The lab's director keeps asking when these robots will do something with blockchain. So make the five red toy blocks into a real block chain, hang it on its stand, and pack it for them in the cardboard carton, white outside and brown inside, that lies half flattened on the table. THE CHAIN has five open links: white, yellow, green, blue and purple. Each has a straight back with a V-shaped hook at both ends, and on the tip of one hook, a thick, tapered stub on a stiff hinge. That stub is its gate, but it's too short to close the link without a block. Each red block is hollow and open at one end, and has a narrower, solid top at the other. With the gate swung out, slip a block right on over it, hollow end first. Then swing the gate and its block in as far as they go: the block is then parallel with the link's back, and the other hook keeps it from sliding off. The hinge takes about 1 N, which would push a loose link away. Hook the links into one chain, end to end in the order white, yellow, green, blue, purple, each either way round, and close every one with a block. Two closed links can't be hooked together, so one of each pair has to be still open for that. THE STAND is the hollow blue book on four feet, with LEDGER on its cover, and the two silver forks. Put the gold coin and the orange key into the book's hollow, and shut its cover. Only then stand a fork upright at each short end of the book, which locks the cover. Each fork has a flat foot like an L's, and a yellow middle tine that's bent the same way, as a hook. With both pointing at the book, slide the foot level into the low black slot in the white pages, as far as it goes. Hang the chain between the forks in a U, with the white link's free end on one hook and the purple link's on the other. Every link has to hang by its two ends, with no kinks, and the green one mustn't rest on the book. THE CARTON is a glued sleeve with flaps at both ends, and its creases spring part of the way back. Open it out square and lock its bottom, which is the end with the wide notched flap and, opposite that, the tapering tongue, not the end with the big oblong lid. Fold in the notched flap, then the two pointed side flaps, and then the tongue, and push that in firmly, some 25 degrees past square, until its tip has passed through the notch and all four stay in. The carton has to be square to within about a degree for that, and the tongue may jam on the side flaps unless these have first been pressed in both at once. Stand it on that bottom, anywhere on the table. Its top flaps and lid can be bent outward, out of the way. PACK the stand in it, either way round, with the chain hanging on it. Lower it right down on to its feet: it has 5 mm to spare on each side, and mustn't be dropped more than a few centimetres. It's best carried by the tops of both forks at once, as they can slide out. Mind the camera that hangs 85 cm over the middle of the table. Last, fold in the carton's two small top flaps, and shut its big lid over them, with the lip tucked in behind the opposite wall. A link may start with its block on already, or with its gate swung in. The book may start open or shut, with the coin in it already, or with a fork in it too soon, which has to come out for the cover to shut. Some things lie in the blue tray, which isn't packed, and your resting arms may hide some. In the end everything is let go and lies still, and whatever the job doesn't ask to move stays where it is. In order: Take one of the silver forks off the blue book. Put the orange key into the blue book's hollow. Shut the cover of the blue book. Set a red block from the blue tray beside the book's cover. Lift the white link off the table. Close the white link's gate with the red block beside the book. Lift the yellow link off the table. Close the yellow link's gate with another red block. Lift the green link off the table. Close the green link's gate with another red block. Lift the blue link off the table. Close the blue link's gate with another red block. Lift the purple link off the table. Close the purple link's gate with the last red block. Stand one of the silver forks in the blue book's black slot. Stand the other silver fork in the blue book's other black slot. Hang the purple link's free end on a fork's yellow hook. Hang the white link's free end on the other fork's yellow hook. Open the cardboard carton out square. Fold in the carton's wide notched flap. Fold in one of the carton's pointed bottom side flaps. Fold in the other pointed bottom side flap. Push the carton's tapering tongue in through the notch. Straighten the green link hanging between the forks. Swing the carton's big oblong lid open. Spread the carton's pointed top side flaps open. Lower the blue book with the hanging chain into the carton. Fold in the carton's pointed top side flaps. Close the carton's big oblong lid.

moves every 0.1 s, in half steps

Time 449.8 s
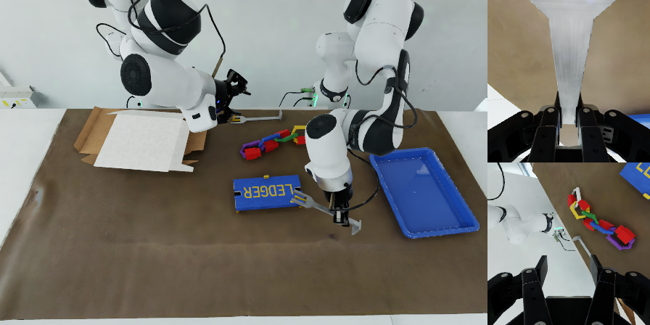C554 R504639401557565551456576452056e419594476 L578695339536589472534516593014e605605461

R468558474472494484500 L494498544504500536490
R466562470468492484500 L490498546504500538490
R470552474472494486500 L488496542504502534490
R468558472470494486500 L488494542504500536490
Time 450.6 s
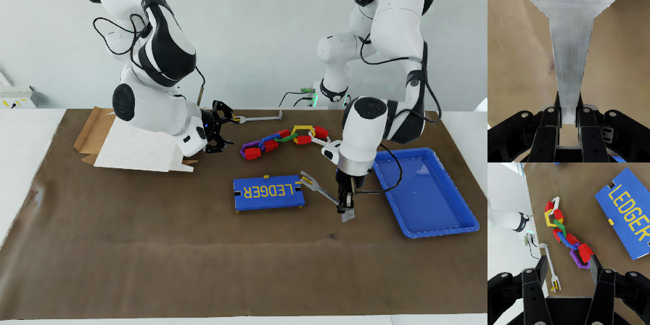C554 R498660392562569538475563426056e417592478 L576697350503597476520523595014e612596472

R472548470472494488500 L484490532504500534490
R470552470470492488500 L488488534504500536490
R470556466468492486500 L484486536504500538490
R474544468472494488500 L484486530502500534490
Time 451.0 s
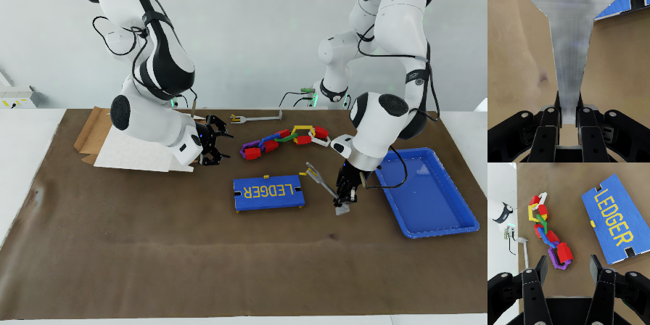C554 R494671387563571531483551415056e416592478 L575697355485597479513523597014e614594477

R474550466472494486500 L486484530504500534490
R476554460468492484500 L482482532504498538490
R482544464474494484500 L482482526504500534490
R484550460472494484500 L482482528504500536490
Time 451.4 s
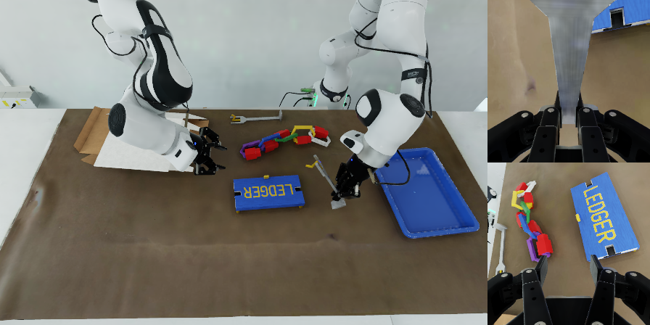C554 R490680384564573524492537407056e416592477 L574697361469593482505520598014e615592480

R484558454470494484500 L480480530506500538490
R488550454474496486500 L478478526504502534490
R488558452472494486500 L478476530506502536490
R486562448470494484500 L474472534508502540490
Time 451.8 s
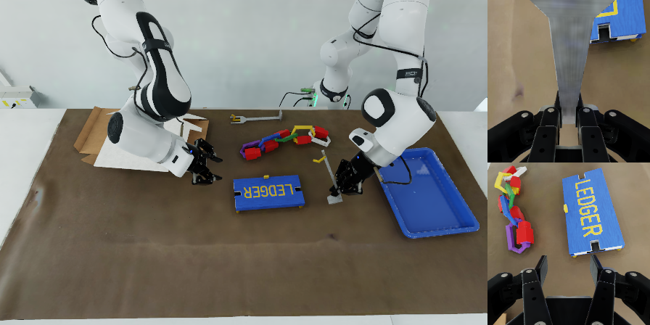C554 R487690379565574516500522402056e416593475 L574698365455588485498516599014e616591482

R490552452474496486500 L474472528506504536490
R490560452474494486500 L476470532508504540490
R494564448470494486500 L472468534510504546490
R500546456478498488500 L472468524506504538490
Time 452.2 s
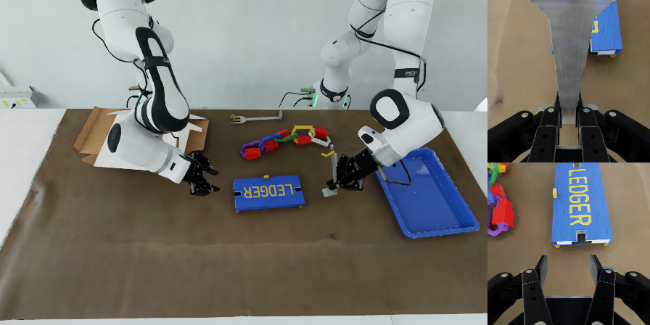C554 R484700375567574509507506400056e416595472 L573699372440579490493508599014e617591484

R514548464486500488500 L474470522504504538490
R528546470490502490500 L468472522506504540490
R540548474494504490500 L464488520504504540490
R548548476496506492500 L468504512502504536490
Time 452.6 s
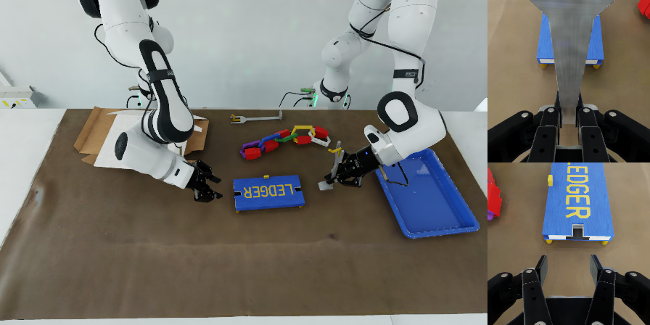C554 R487708374568573507510500401056e417598468 L572700378430571493490500600014e619591484

R538534478498506492500 L470502498498506528490
R536526476500508492500 L466508486496506522490
R532518474500508492500 L462506476494506520490
R530514472500508492500 L460506470492506518490
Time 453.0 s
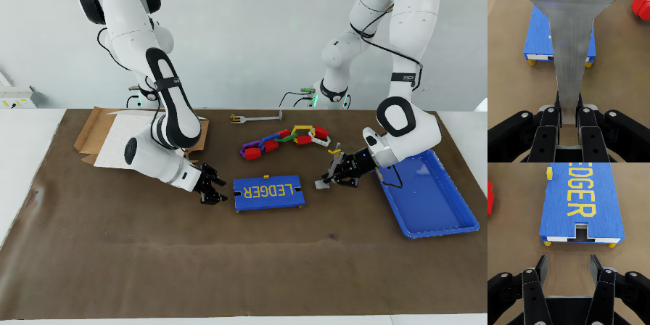C554 R490714375568573507511500401056e419600465 L571704381427568496491496599014e621592482

R526506472500508492500 L456504468490506518490
R522502470500508492500 L452498464490504516490
R518496468500508492500 L450494464490504514490
R516494468500508492500 L452490464488504512490
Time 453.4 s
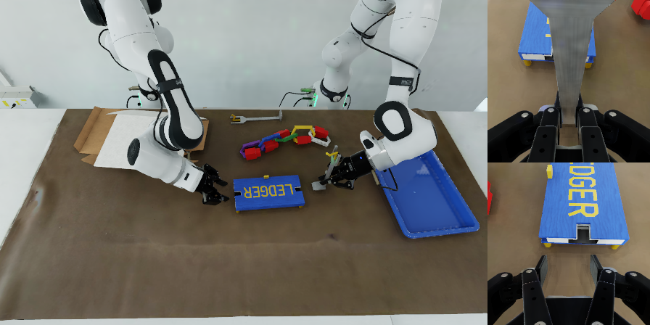C554 R491715375568573507511500401056e419601465 L569707381425566496491496600014e622593480

R516494468500508492500 L450486462488504512490
R516494468500508492500 L450482462488504512490
R516494468500508492500 L452482464490504512490
R516494468500508492500 L456482464490504512490
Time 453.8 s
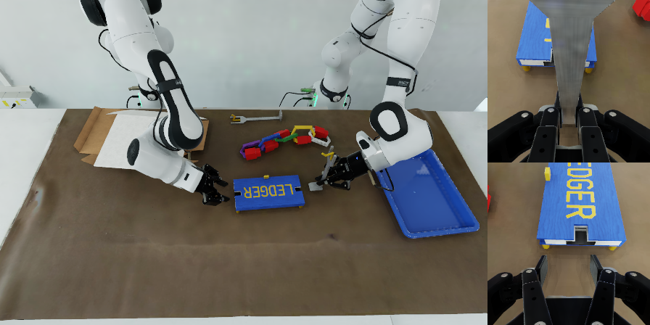C554 R492714374569572506509500400056e419601465 L566708381426567496492496600014e622593479

R512498472500506494500 L462482464490502512490
R508502480 L466482464490502514490
R504504488 L468482464490502514490
R502502494 L468482466490502512490
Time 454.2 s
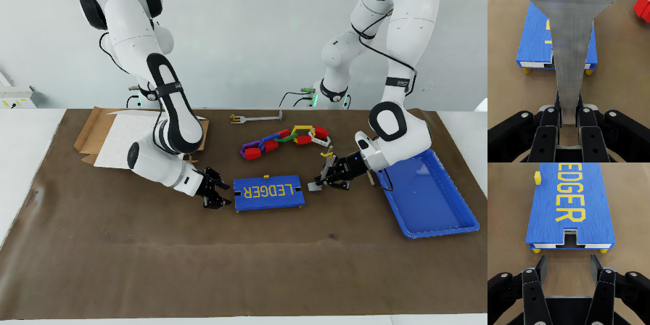C554 R493714371570571505508500400056e419602463 L566708381425566496491497600014e621593479

L468482466490504512490
L468482466490504512490
L468482466490504512490
L468482466490504512490
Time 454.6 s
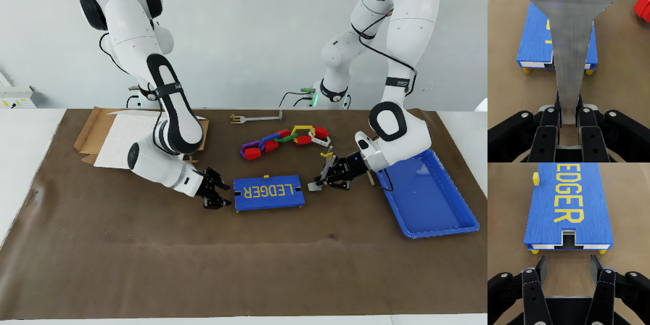C554 R494714371571571505507500400056e419602463 L566707380425566496491497600014e621593479

L468482466490504512490
L472484468492502512490
L480488472494502510490
L490494482498500506490
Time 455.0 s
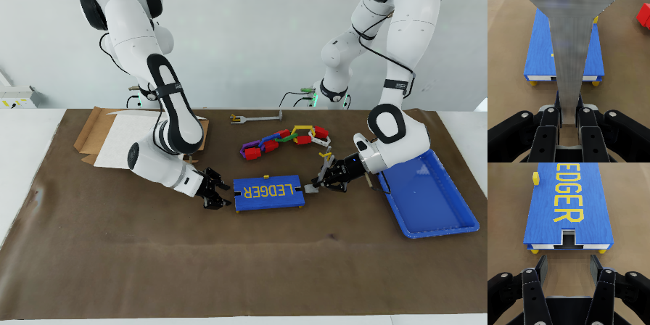C554 R493714371570571505507500400056e420602463 L562706378423563495493500600014e622594477

L496496488
L498494490
L498492492
L498492492
L498494494
L498494494
L498494494
L498494494
L498494494
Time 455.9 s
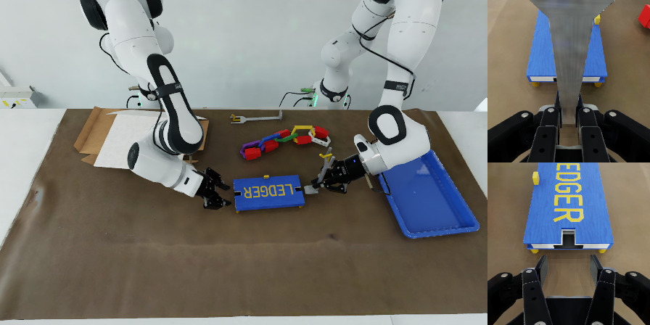C554 R493714371570571505507500400056e420602463 L562706377422563494492500600014e623595476

L498494494
L498496496
hold
hold
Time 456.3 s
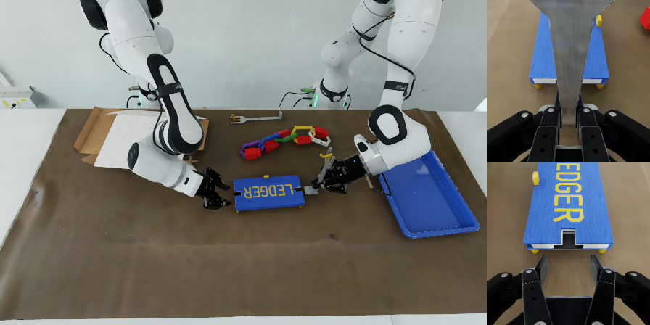C554 R493714371570571505507500400056e420602463 L562705376422562494492500600014e623595476

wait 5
R510498502 L496498500
R520498502 L490496500
R518498502 L486496500
R514500500 L484496500
R506500496 L482496498
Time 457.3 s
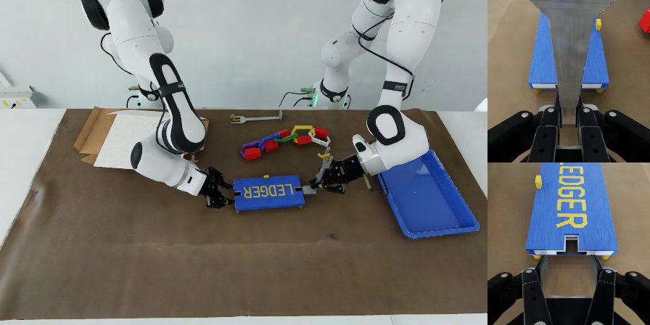C554 R496714372571571506508500400056e420602463 L560705376422562494493500600014e622595476

R502500494 L482498498
R502500494 L480498498
R502500494 L480500496
R502500494 L484502496
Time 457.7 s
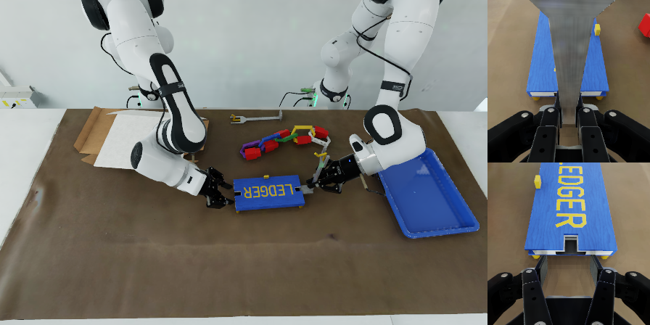C554 R495714371570571505508499400056e420602463 L557704376421561495494501600014e622595476

R502500496 L484502496
R502500496 L484502496
L486502496
L490502496
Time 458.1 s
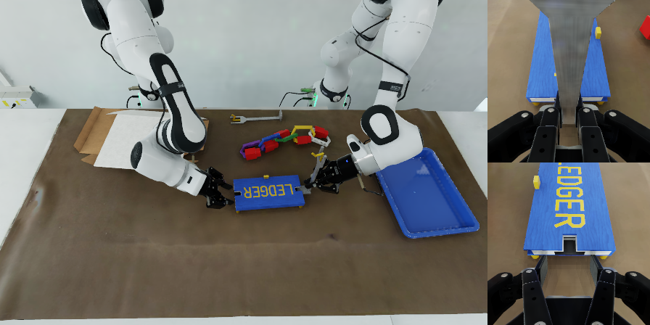C554 R495714371570571505508499400056e420602463 L555704376421561495494501600014e621595475

L494502496
L496502496
L498502498
hold
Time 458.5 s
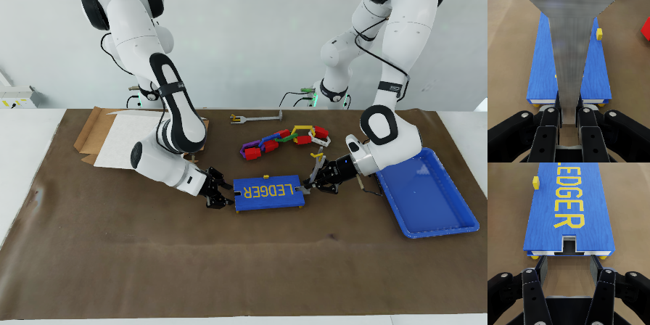C554 R496714371570571505508499400056e420602463 L555704376421562494493501600014e621595475

hold
hold
hold
hold
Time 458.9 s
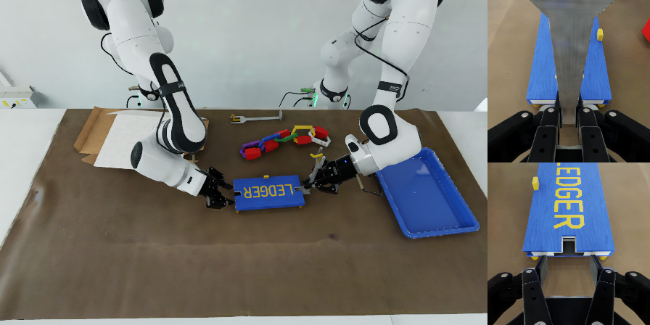C554 R496714371570571505507500400056e420602463 L554704376422562494493500600014e621595475

hold
hold
hold
hold
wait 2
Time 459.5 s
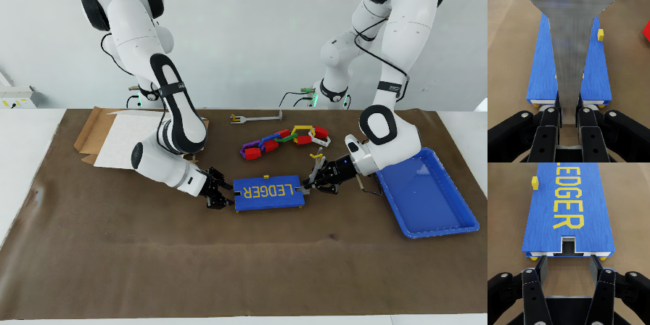C554 R496714371571571505507500400056e420603463 L554704375422562494492500600014e621595475

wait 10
R502500502 L490502500500500502490
L478500500
L466500498
L456500498500500506490
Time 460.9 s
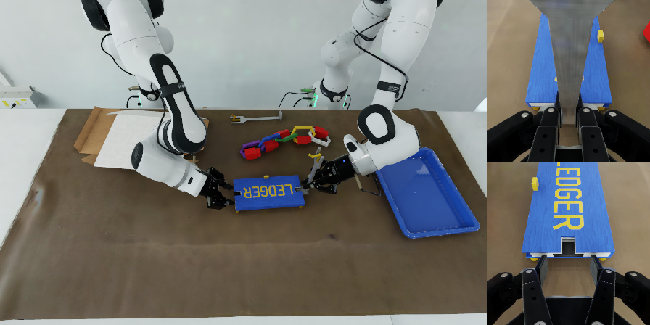C554 R496714371571571505507500400056e420603462 L553704376422562494492500600014e621595475

L454500496
L454500494500498506490
L454500494500498506490
L462500494500498506490
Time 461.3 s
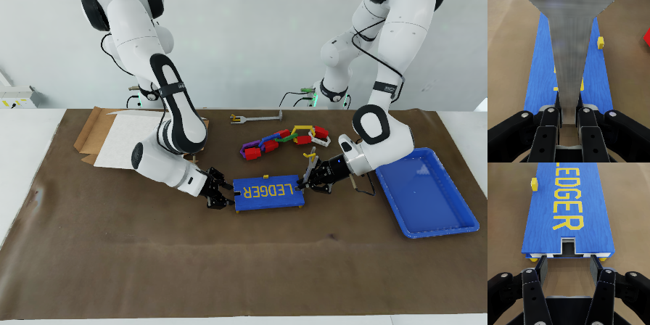C554 R496714371571571505507500400056e420603462 L549704376421562494493501600014e621595474

L464500492500498506490
L464500492500498506490
L462500492500498506490
L458500492502498508490
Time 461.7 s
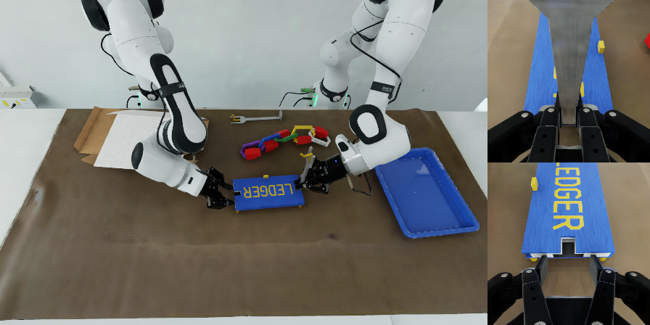C554 R496714371571571505507500400056e420603462 L547704376421561494493501600014e620596474

L462500492502498508490
L468500492502498506490
L472500490500498506490
L476500492500498506490
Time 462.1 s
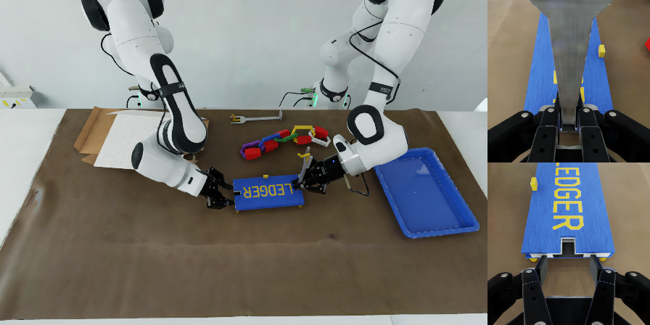C554 R496714371571571505507500400056e420603462 L545704376421561494493501600014e620596473

L478500492500498506490
L478500492500498506490
L478500492
L478500492
L478500492
L478500492
L482500492
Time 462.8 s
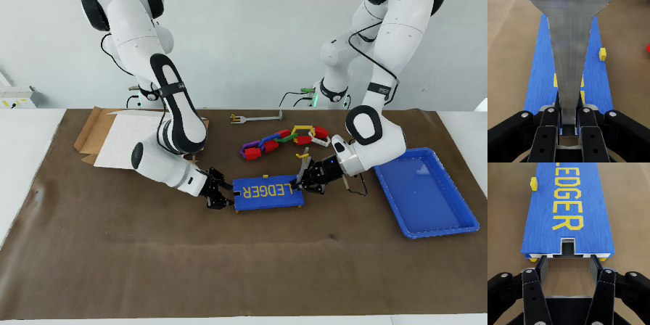C554 R496714371570571505508500400056e420603462 L544704375420560493492500600014e620596473

L490500494
L490500494
L490500494
L490500494
L490500494
L490500494
L490500494
L490500494
L490500494
L490500494
L490500494
L490500494
L490500494
L496500498
L500498500500500500490
R490496502 L500498500500500500521
R478494500 L500500500500500500521
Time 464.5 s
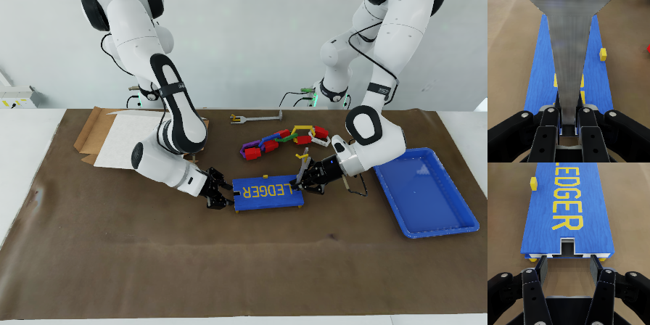C554 R496714371570571505507500400056e420603463 L544704375420560493492500600019e620596473

R460482500 L500500500500500500521
R440470498 L502498500500500500512
R426446498 L514498498
R416426500 L526496498
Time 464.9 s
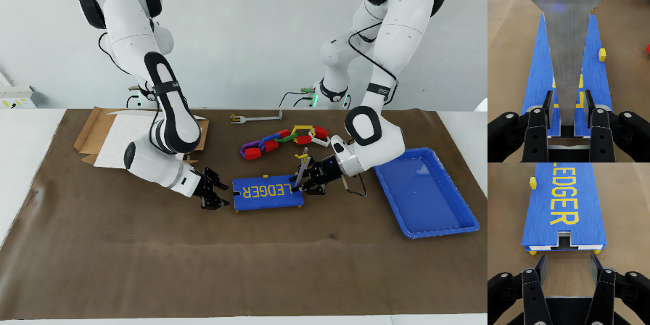C554 R491711369571570505507500400056e419602464 L543705376420560494492500600035e620596473

R430434506 L528496500
R436436512 L542488502
R440440516 L552480506
R452460520 L568458510
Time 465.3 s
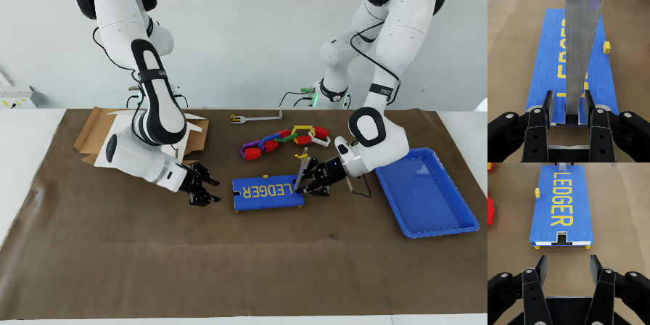C554 R485701367572570504507499400056e416598467 L547705374420560492490499599035e621596473

R460476520 L578434514
R468492520 L570432516496506498500
R474500520 L566416520494506496500
R478502518 L558408526496506494500
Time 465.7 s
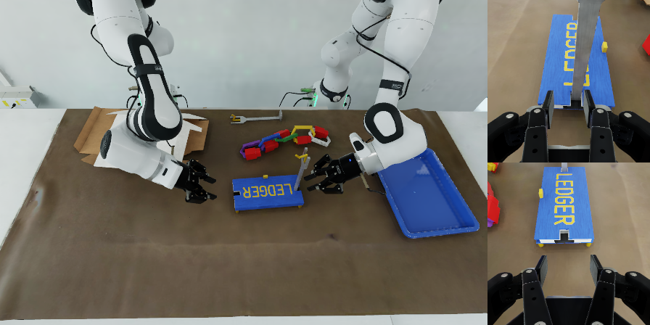C554 R482699368571570505507500400056e415597469 L555698373419558492489499599035e621594477

R482498514 L554408526496506494500
R482498512 L546400526498504492500
R484496510 L538394526500502492500
R484496510 L530394526502502492500
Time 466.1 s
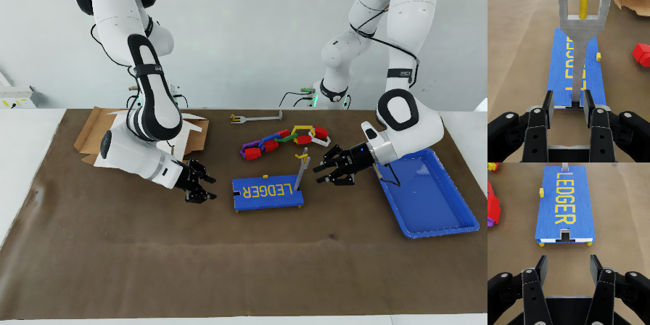C554 R482699369571570505507500400056e415597469 L559686374419558492490501600035e617590484

R484496510 L524392526502502492500
R484496510 L522390526502502494500
R484496510 L520394524502502494500
R486496510 L520392524502502494500
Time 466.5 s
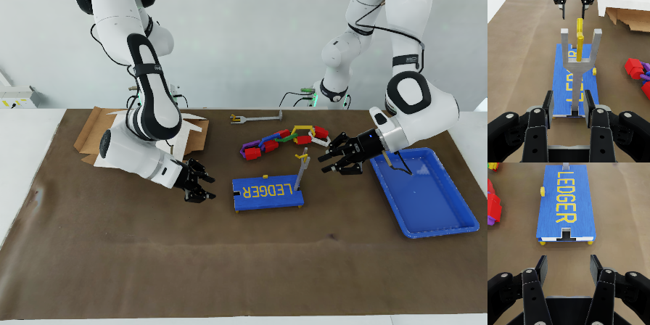C554 R481699369571571505507500400056e415597469 L560671374419558492491501600035e613588490

R488496508 L520390524502502494500
R494498506 L520394526502502492500
L520398526502502492500
L518406528502502492500
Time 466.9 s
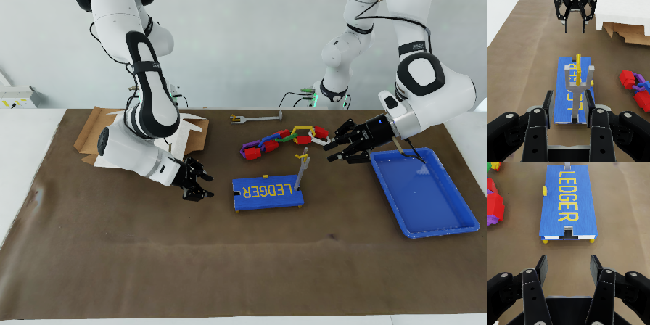C554 R480699370570571505507500400056e414596471 L560657373419557492491501600035e610587495

L518418528504502492500
L518432528504502492500
L518452526504502494500
L518460526502502494500
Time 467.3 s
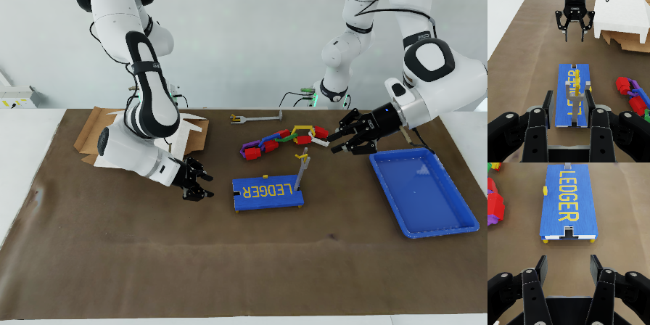C554 R480699370570571505507500400056e414596471 L560649373419558492491501600035e609586497

L518464528502502494500
L518464528502502492500
L518462528504502492500
L516464528504500492500
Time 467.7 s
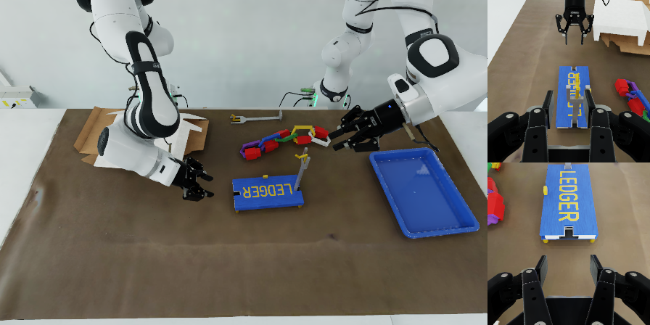C554 R480699370570571505507500400056e414596471 L560645373418557492491501600035e609586497

L516464530502500492500
L518466530502502492500
L518470530502502492500
L518476530502502492500
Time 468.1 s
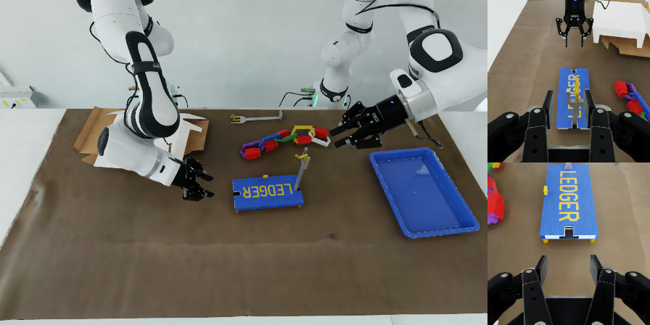C554 R480699370570571505507500400056e414596471 L560642373419557492491501600035e609586497

L518482530504500492500
L516486530504500492500
L516488530504500492500
L516488530502502492500
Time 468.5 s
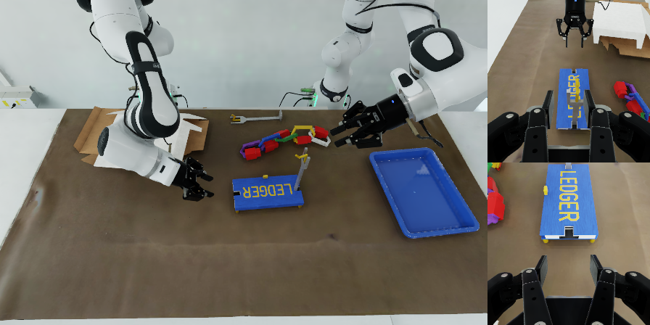C554 R480699370570571505507500400056e414596471 L560642373419557492491501600035e609586497

L516488530502502492500
L516488530502502492500
L516488530502502492500
L514490534504502492500e482496528
L504500548508502486500e476494536
L490516566512502480500e468494546
L472534590516504472500e460494560
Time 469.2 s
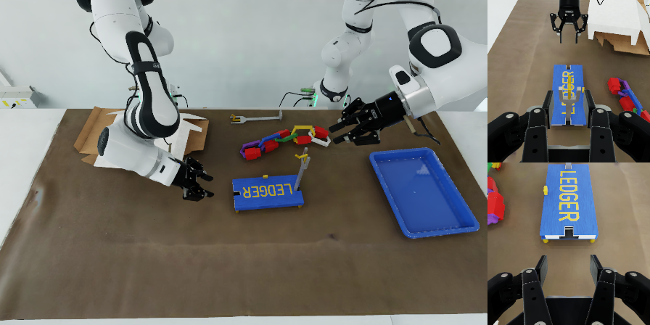C554 R480699370570571505507500400056e414596471 L559643377421562496493497600035e607586499

L458552616520504464500e454494578
L456564642522504458500e452494598
L462568662520504452500e456496618
L474568676518502446500e466500636
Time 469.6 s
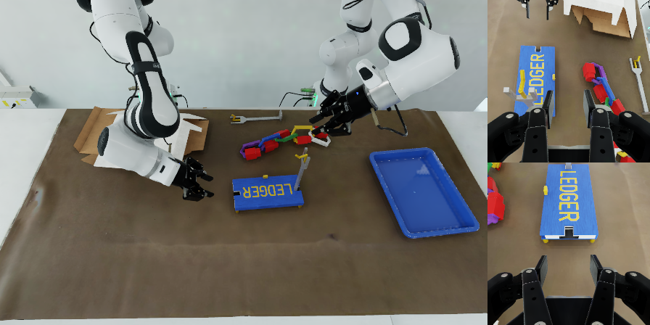C554 R480699370570571505507500400056e414596471 L551653395435576509497486599035e603585508

L490564686514500444500e482504652
L504560690510498444500e502510662
L520556690504496444500e526518668
L536554686498496446500e552526668
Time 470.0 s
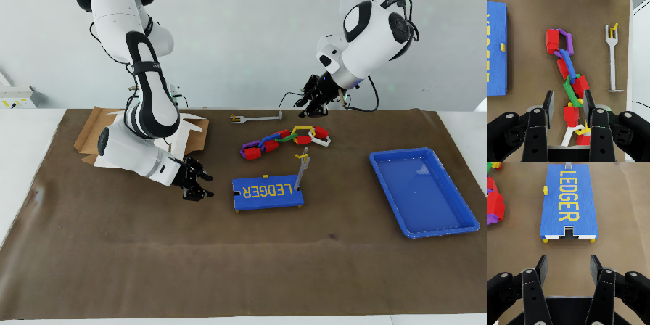C554 R480699370570571505507500400056e414596471 L548662421460590518494478597035e603586525

L548552676492496452500e578534664
L556550666486496458500e602542652
L562550654484498464500e624550636
L562552640482500468500e642556616
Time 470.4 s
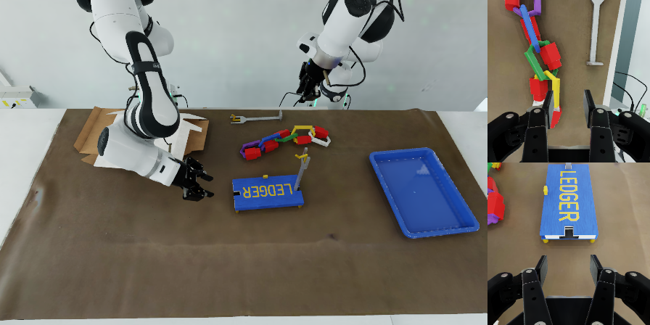C554 R480699370570571505507500400056e414596471 L554669444484598515489483598035e615590542

L560554626480502474500e652562592
L556554610480504480500e658566568
L550554596480506486500e656568548
L544552580482506492500e650568530
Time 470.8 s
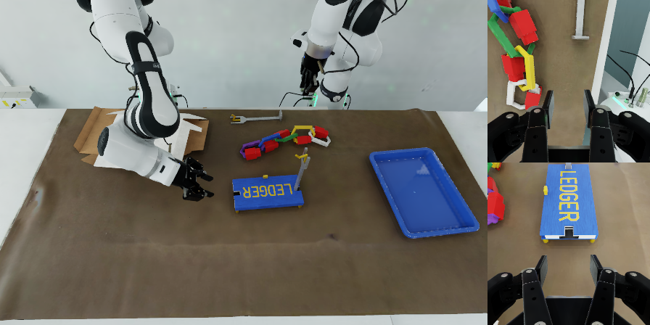C554 R480699370570571505507500400056e414596471 L561677459498600508490492599035e634596549

L536548568482506496500e638566518
L528542556484506498500e620562508
L522536544486506500500e600556504
L516524530490504502500e576546504
